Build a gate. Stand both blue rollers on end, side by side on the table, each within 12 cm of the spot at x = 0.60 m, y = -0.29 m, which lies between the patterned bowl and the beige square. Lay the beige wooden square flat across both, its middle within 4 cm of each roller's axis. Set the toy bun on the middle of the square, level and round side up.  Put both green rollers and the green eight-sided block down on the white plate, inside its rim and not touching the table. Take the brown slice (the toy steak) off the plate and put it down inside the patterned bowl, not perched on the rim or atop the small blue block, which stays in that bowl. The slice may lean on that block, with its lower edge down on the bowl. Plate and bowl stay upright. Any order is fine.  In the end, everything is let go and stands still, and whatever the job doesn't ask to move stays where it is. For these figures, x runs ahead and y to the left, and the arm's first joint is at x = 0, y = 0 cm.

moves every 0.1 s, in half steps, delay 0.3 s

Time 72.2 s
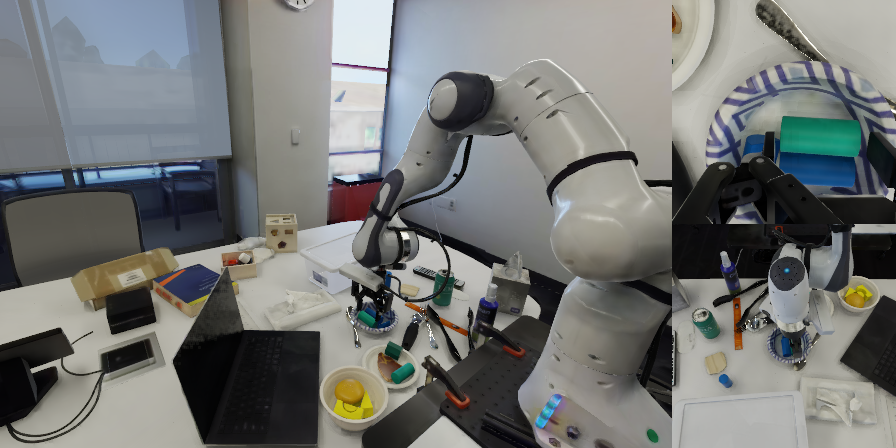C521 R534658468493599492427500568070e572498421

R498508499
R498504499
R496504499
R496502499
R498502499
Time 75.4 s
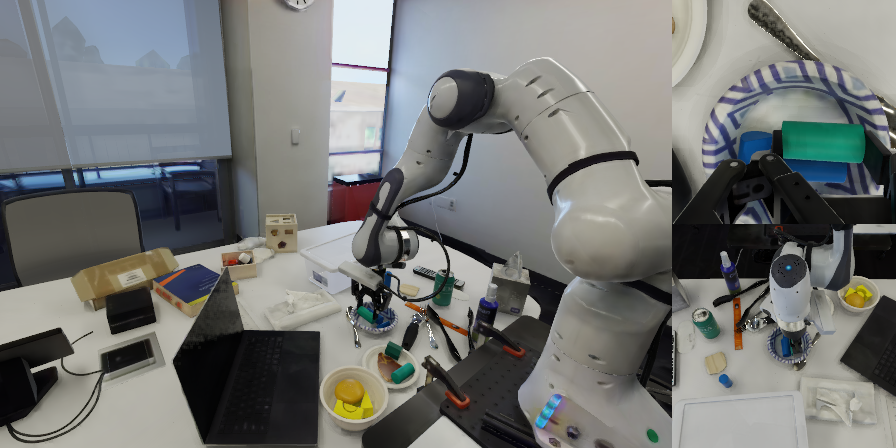C521 R532653470493600494426499567060e573495419

R521466442490442499490
R523486440488440499490
R521494442488438497490
R517494447490438497490
R514492450490438497490
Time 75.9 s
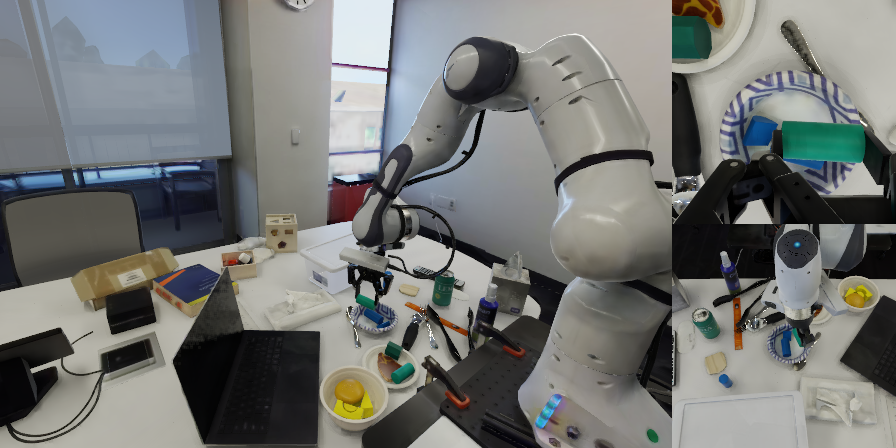C521 R532642464496599490410501543060e576486414

R514492450490438497490
R514492450491438495490
R516494451491438495490
R516494453491438495490
R516494453491438495490
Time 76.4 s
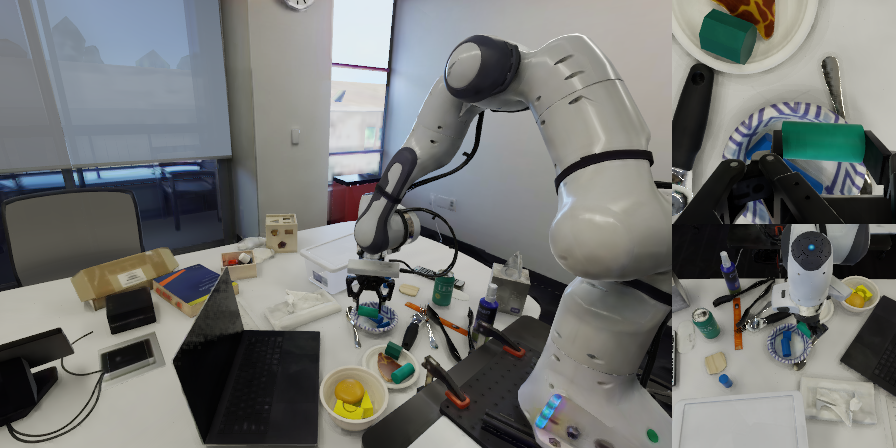C521 R532645455502599486400504509060e576486414

R513496454491436493490
R513496454491436493490
R511496453494436492490
R511498453494438492490
R511498455494438492490
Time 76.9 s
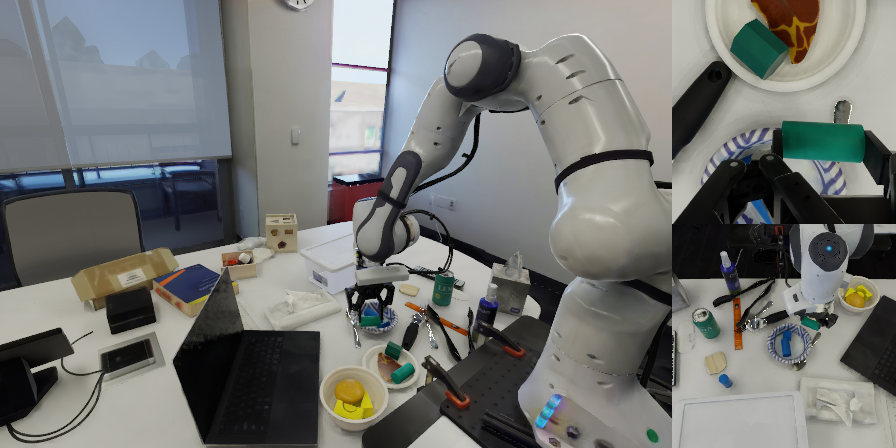C521 R533646447510598485404505474060e575486413

R514498458495438490490
R515498461496436491490
R515498463496436491490
R517500463496436491490
R516500465499438489490
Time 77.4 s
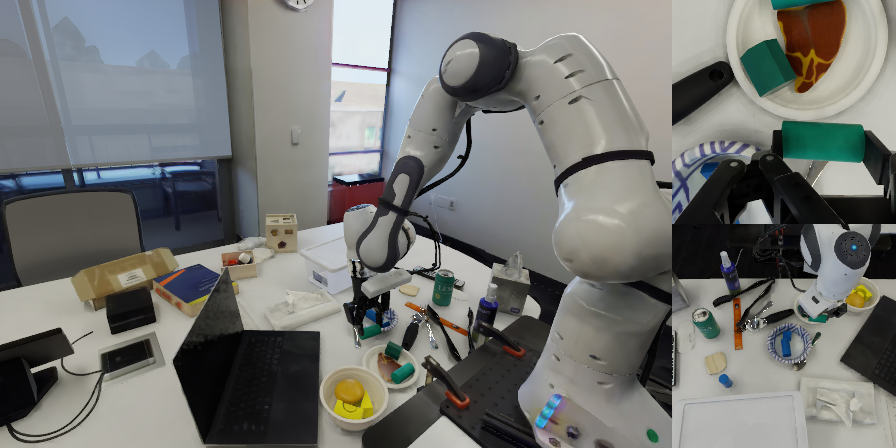C521 R533648438517598488419507441060e571486411

R516500467499438489490
R513500468501438490490
R513500470500436492490
R512508474500436492490
R510514480500438494490
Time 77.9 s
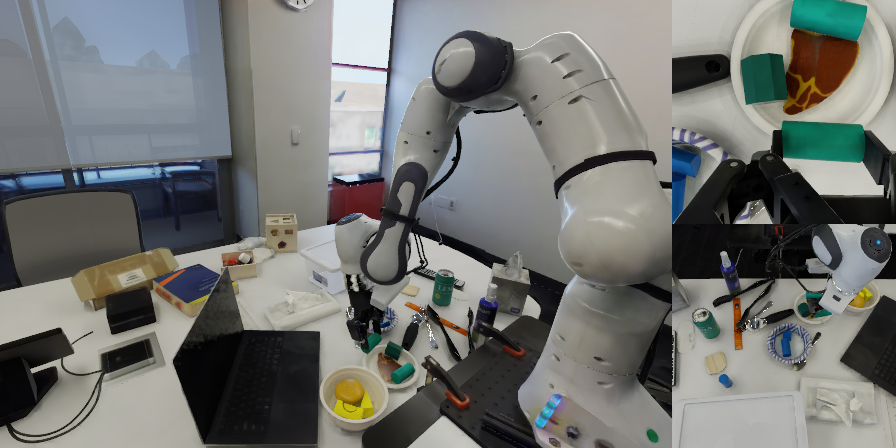C521 R533650430525597495445509417060e566486408

R507512490499454496490
R505516497499460496490
R506516502501460498490
R504512507501468498490
R502512509500478500490
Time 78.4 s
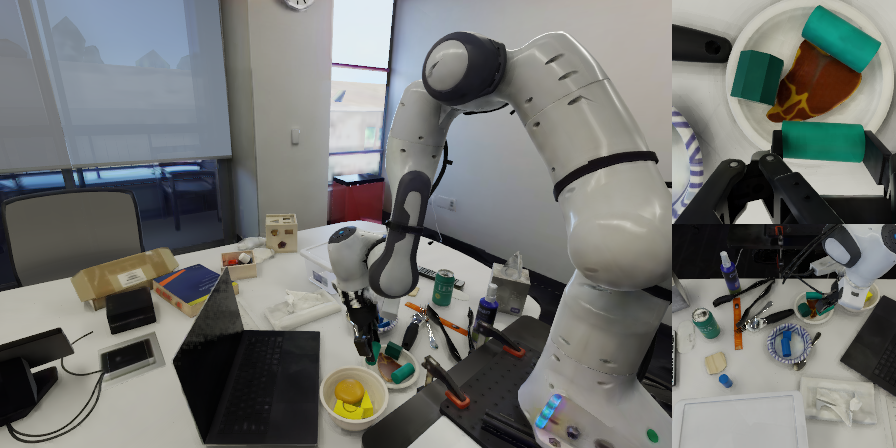C521 R534653424530595503474512404060e561487405

R500512508500486500490
R499510512500490500490
R499510512500490500490
R496512513500492500490
R496512513499492502490
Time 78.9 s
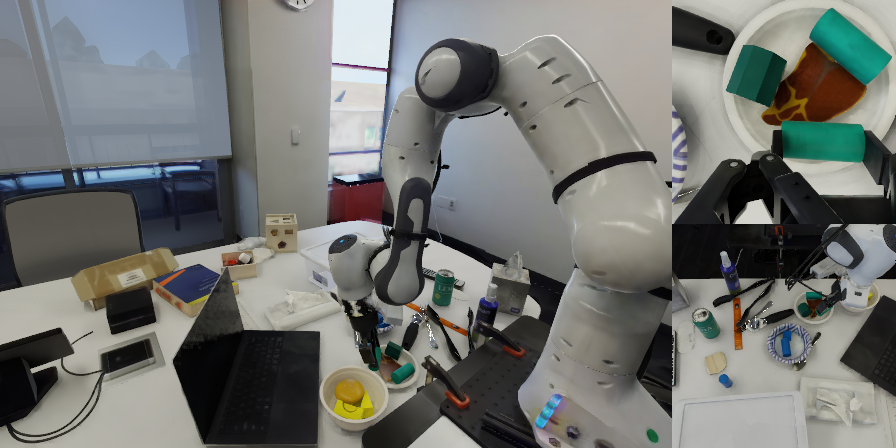C521 R535656424530595506483512402060e559489405

R497512512499492502490
R497510512501492502490
R497508512502492501490
R497504512502494501490
R497504510
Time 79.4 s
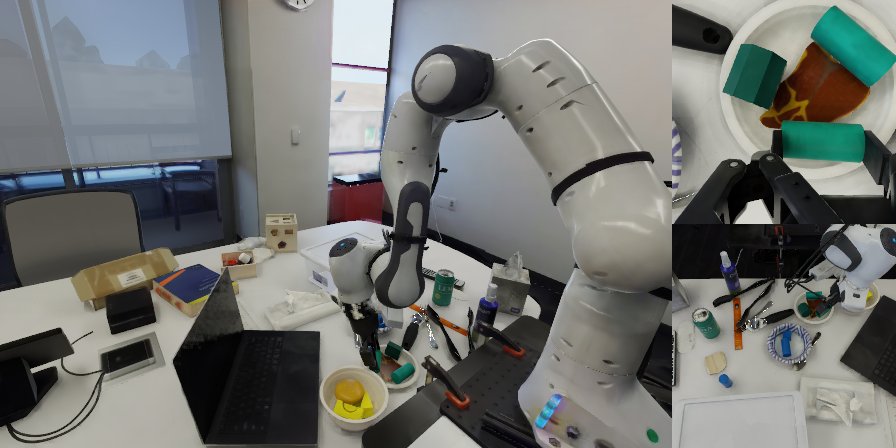C521 R535658424530595506484511402060e558490405

R497502510
R497502510
R498502508
R498502506
hold
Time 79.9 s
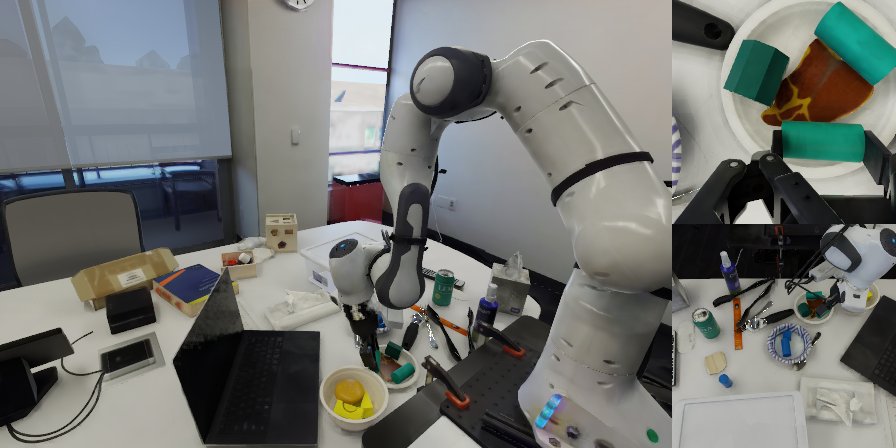C521 R535658424530595507486512402060e557491405

hold
hold
hold
R500498500500500500514
R500498500500500500510
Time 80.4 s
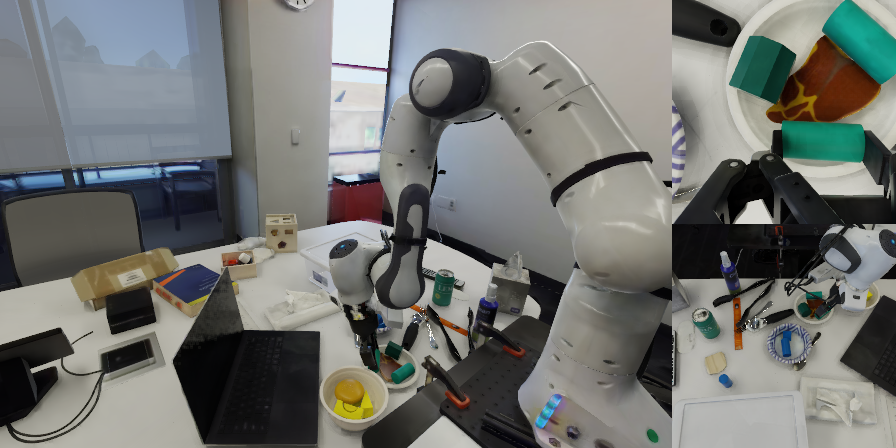C521 R535659425529595508487512402060e557491406

R500498500500500500510
hold
hold
hold
hold
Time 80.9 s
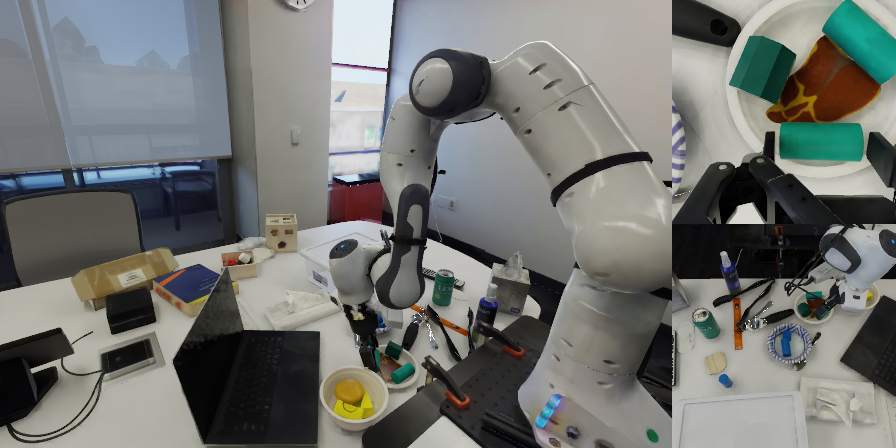C521 R535659425529595508487512402070e558490405

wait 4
R499488498
R499478498
R499450498499502502500
R497420497499506504500
R503410511491514508500
R514408525487524511500
R529432552482532513475
R540460570479536517475
R538480550482528512479
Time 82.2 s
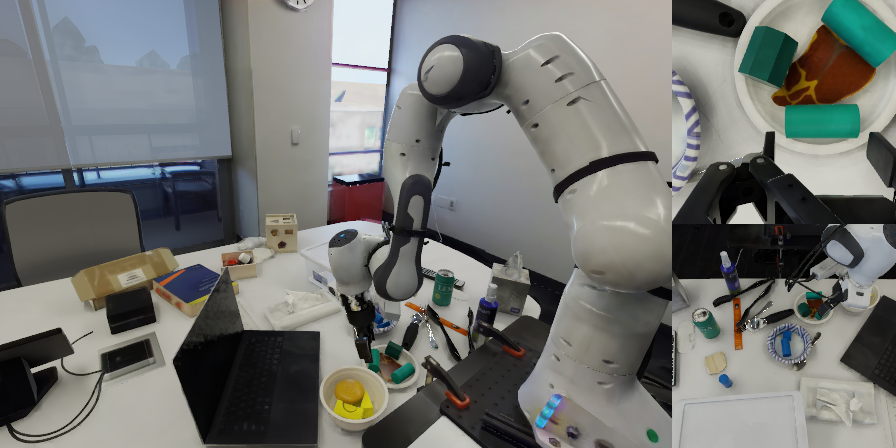C521 R531651428525597506481511402070e563486406

R531494553484528518489
R517502557487530523500
R502504542490524522500
R505510556497524526500
R502514565501528532500
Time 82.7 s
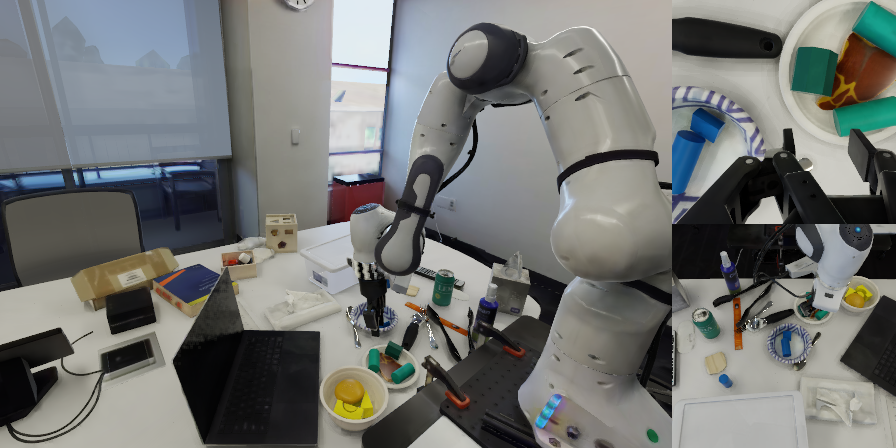C521 R538646441515599494461500408045e577483412

R504516574508530536500
R509516577514532537500
R507514556511522528500
R509514548514520525500
R506510543515520521500
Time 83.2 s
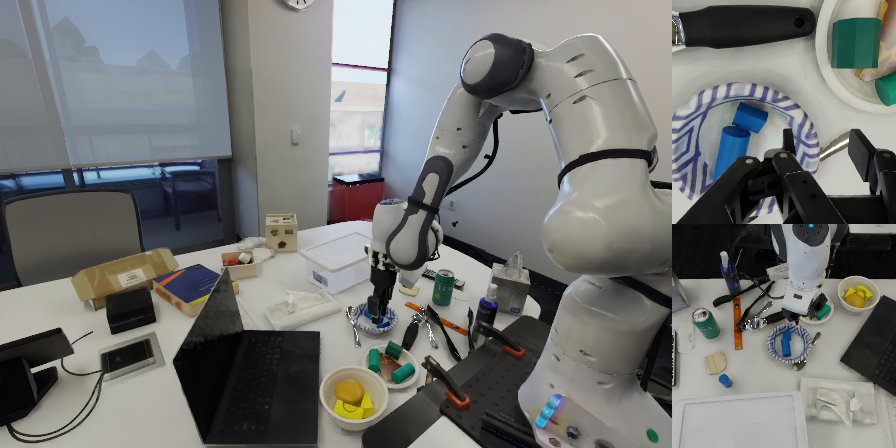C521 R540646454495600498446495416045e585486418

R507508541517520520500
R509508534516520517500
R507508527515518513500
R504508522512516510500
R503506518510516509500
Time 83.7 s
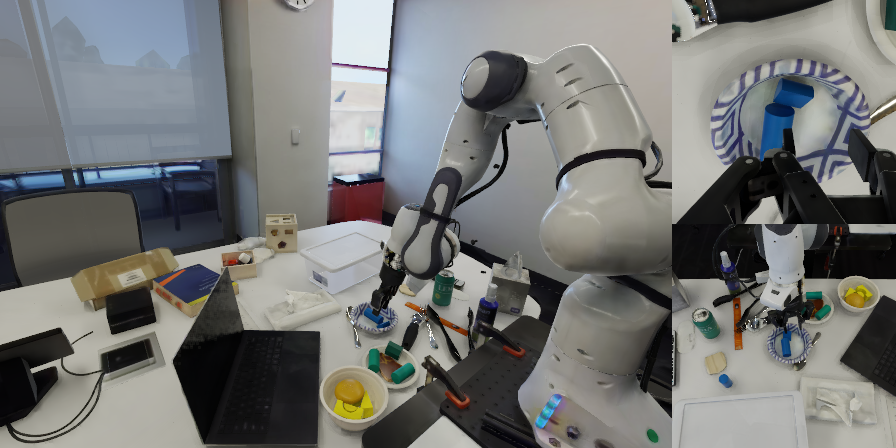C521 R542648464480598510438496421045e588490422

R503504518510514507500
R507504512507512506500
R509506511507512504500
R509506513507514504500
R509506511507512504500
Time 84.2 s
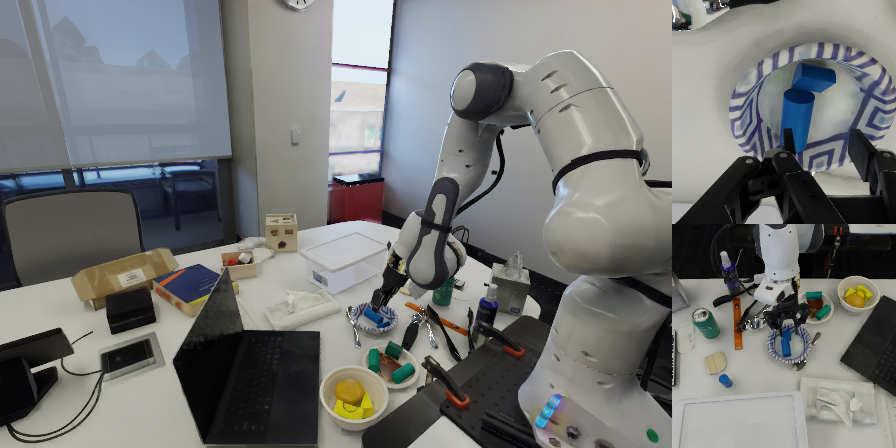C521 R542648468475595519434498425045e584493423

R507506504503510503500
R506506500502508501500
R508504500500508500500
R508504500500506500500
R508504500500506500500
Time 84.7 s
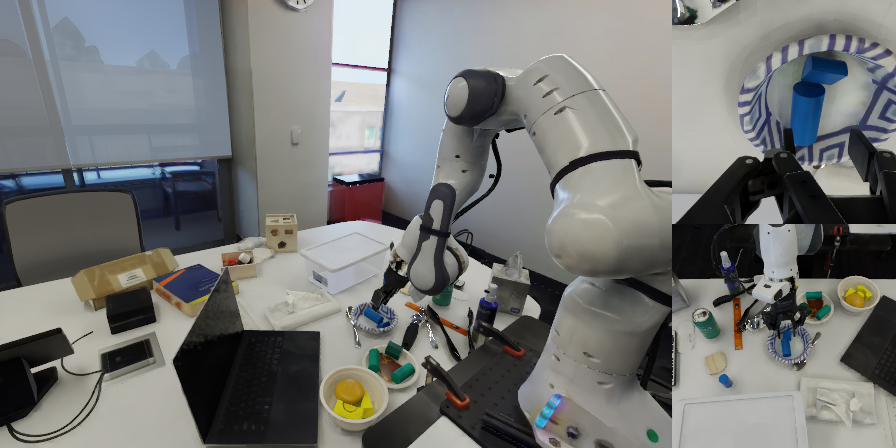C521 R542649470473593523432499427045e582495423

R507504498
R505502497
hold
hold
hold
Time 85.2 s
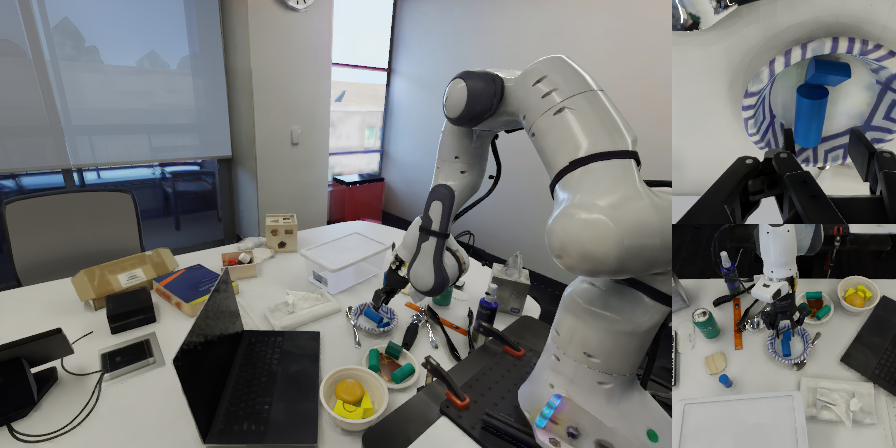C521 R543649470474593524430499429045e581495423

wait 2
R499514502502500501500
R496530505505498504500
R496540505509498505500
R496548505511496505500
R495548509507496504500
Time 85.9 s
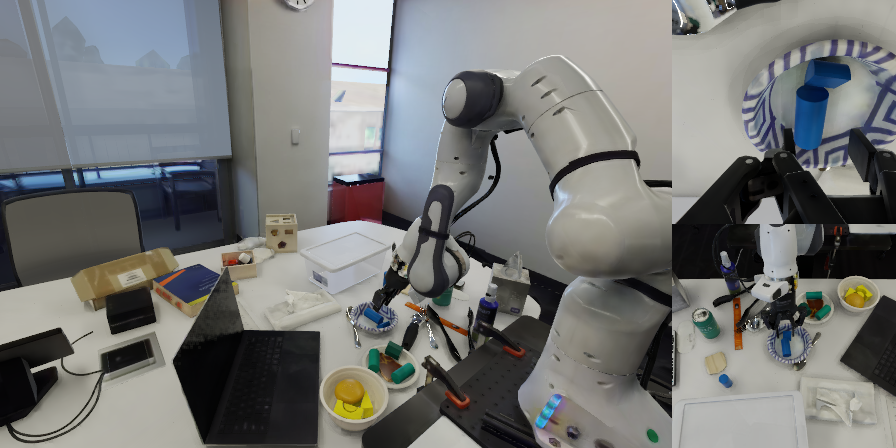C521 R543650470473593525429499429045e580497424

R492544514506496502500e498550522
R491536518
R489530518
R485524515
R488522513
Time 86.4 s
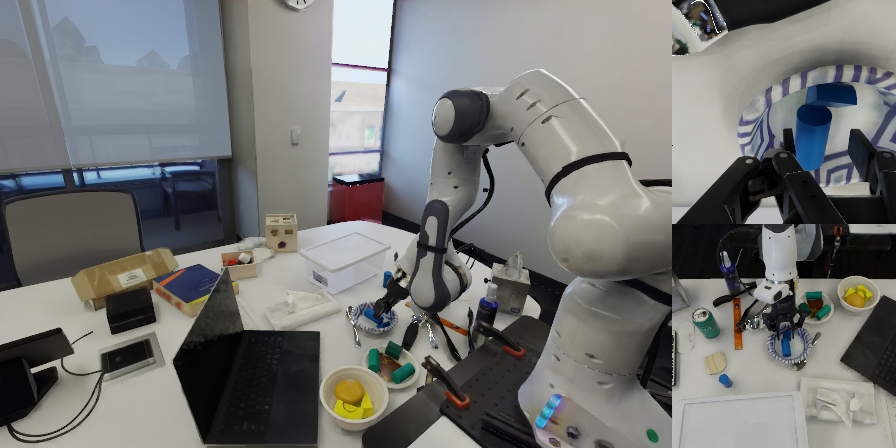C521 R544656470472592529429500429045e578504426

R488520511
R488520511
R487518509
R487518509e519520514
R488514507e519516514
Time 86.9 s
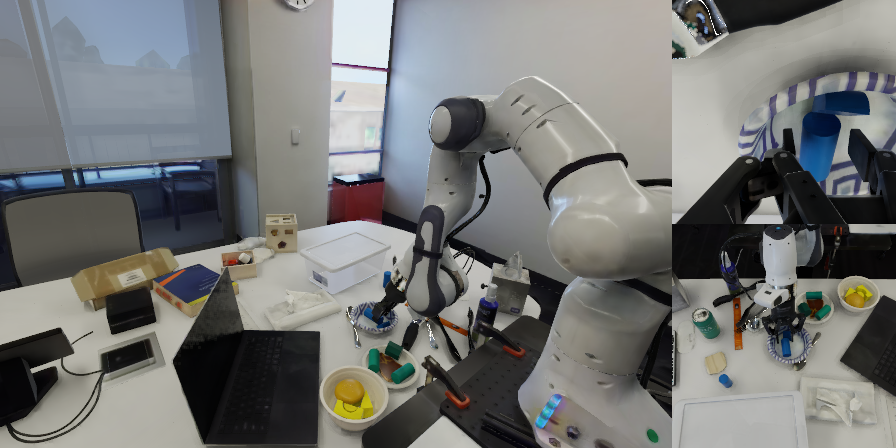C521 R543659471472591529429501429045e577507427

R490510507
R491508508
R495506509
R495506509
R496506507
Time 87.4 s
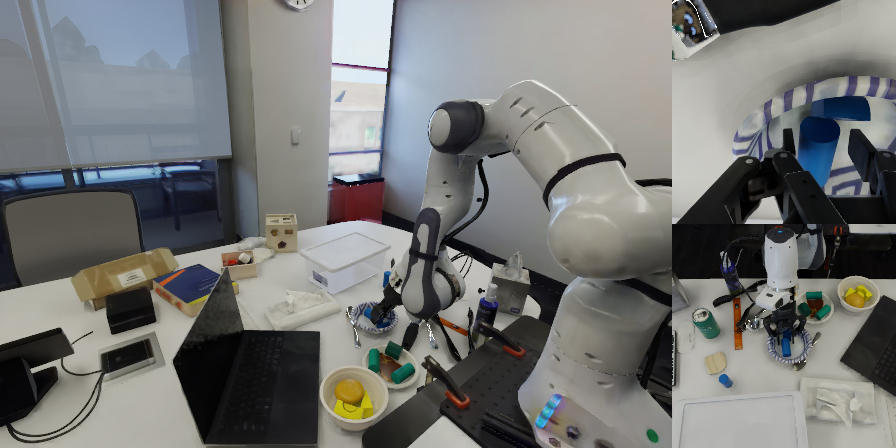C521 R542661471472591529430501429045e577509428

R497504503
R498504501
hold
hold
hold
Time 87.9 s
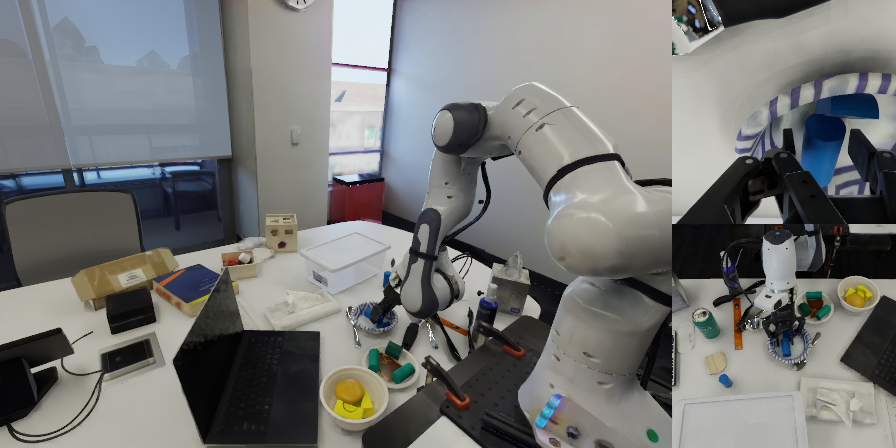C521 R542662472470591529430500428045e580510429

hold
hold
R502500499498500499460
R502500499498500499460
R502498499498500499460
R501498498498500499468
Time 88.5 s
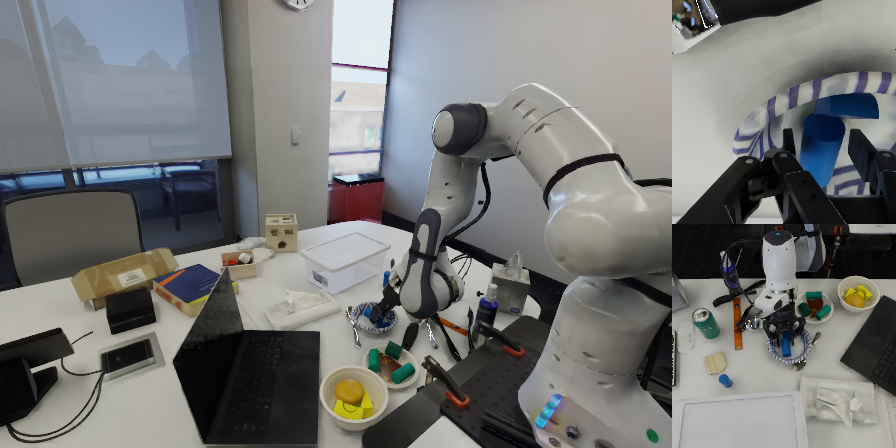C521 R541662472470591529430500428042e580510429

R500498500498500499471
R500498500500500500471
R500498500500500500471
hold
hold
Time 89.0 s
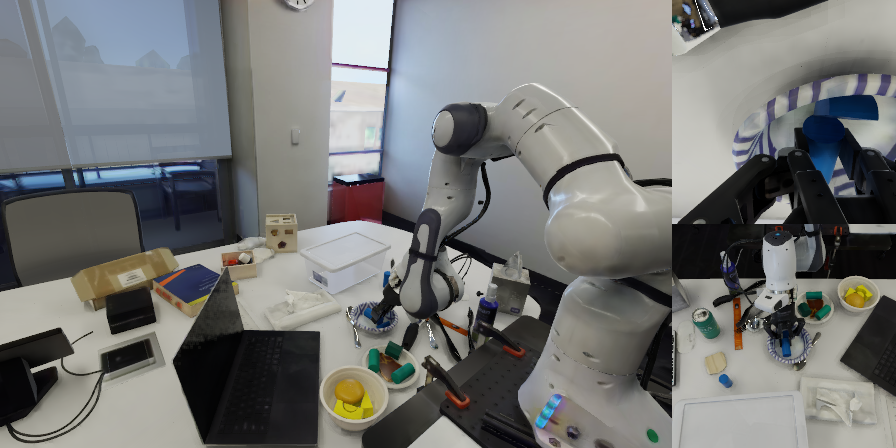C521 R541662472470591529430500428029e580509429

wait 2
R501490498
R503484497
R503460497
R504438493
R505410491
R504392487
R504398485
R505412483
R506440481
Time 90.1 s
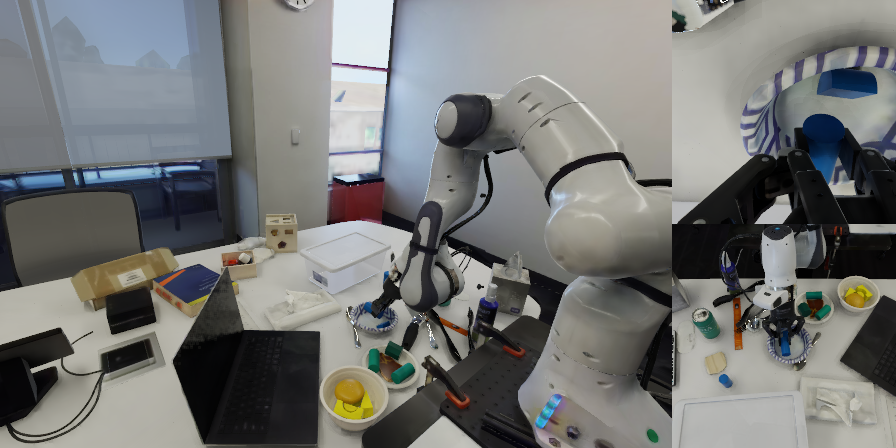C521 R541654474471591530430501428029e581503427

R504466478
R502482480
R499490483
R498492487
R497492489
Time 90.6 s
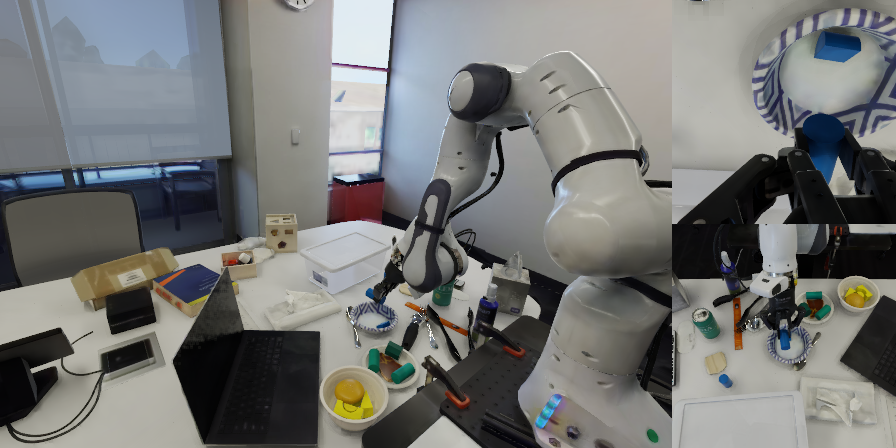C521 R542644473471591530431502428029e583493422

R498490491
R499490496
R500492500
R500496500
hold
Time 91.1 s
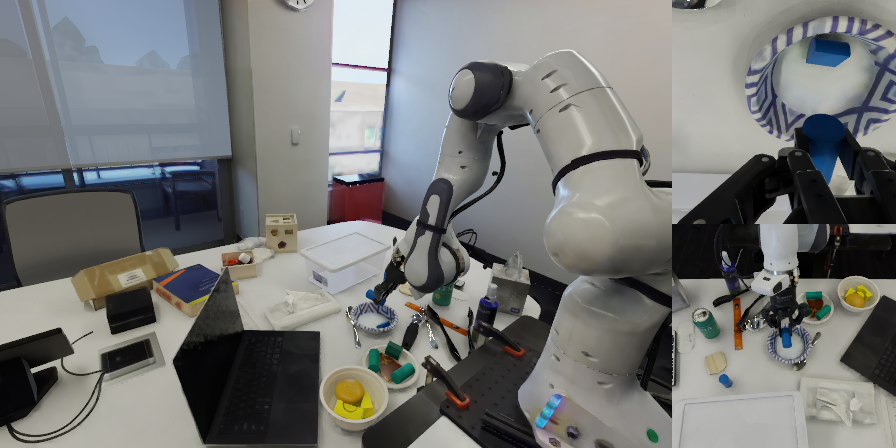C521 R542644471471591529430500428029e584492422

hold
hold
hold
hold
hold
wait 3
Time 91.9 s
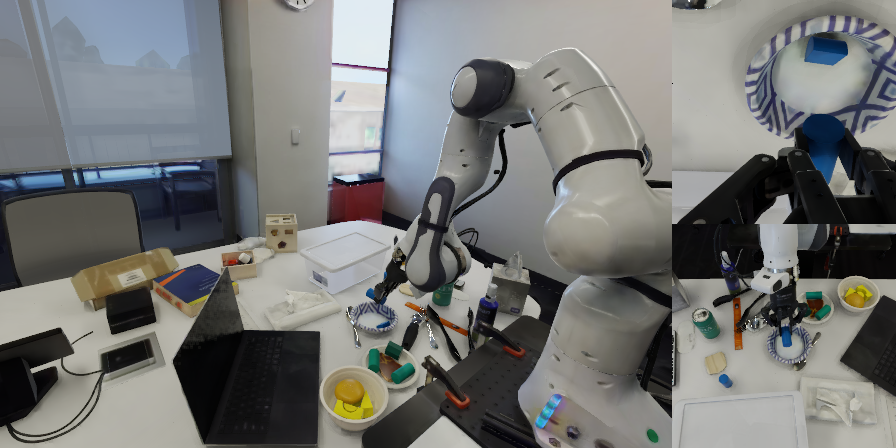C521 R542643471470591529430500428029e584492422

R501504504497496497490
R502504507493492494490
R505504518487482486490
R510502530483474479490
R516498544481466472490
R521494550482462470490
